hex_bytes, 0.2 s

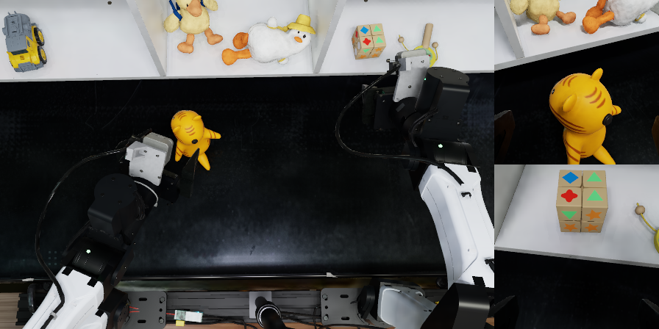R 263 741 334, -9 66 75, 99 1 12, 76. L -126 742 224, 36 36 86, 92 -1 -38, 91. Camera 899, 1 97 25, 100 -1 0

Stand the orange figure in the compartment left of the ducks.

8008008008008008002C57F18008117FF7F0800000
